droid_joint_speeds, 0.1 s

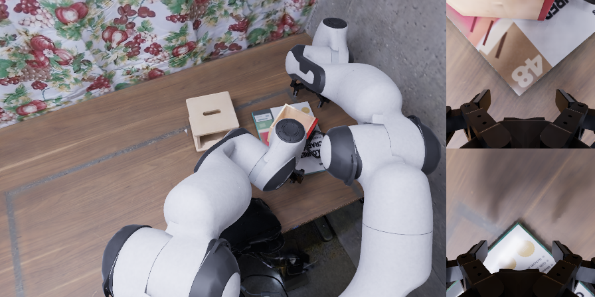R joints -23 56 -1 -67 3 120 -15, 680 -556 47, -5 5 -100, -83 -56 1, 85. L joints -32 48 -22 -90 25 142 -58, 463 -318 49, 9 -11 -99, -79 -61 0, 85. Camera 105 37 1043, 45 -20 -87, -41 -91 0

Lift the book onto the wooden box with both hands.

[0.00, 0.04, 0.00, 0.00, 0.00, 0.05, 0.00, 0.00, -0.02, 0.07, 0.02, 0.03, 0.02, 0.03, -0.01, 0.00]
